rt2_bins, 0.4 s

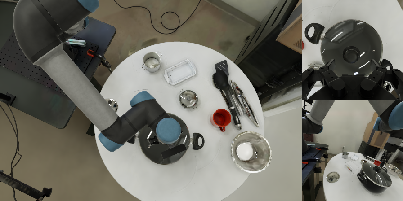R 649 -162 216, 1 -1 -100, -69 -73 0, 85. Camera 624 -240 1179, -10 21 -97, 91 41 0

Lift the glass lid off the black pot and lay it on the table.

0 129 127 124 128 128 128 0
